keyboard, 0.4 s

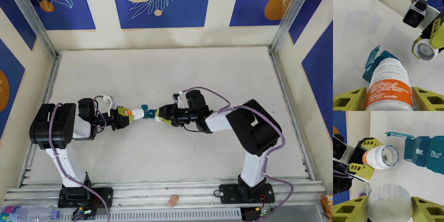R -43 873 482, -92 37 16, 39 92 8, 40. L -168 888 501, 92 21 33, 39 -46 -80, 42. Camera 956, -1 86 50, 100 2 0

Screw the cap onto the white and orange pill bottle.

R> r2 w1 i1 x40 L> a1 x42
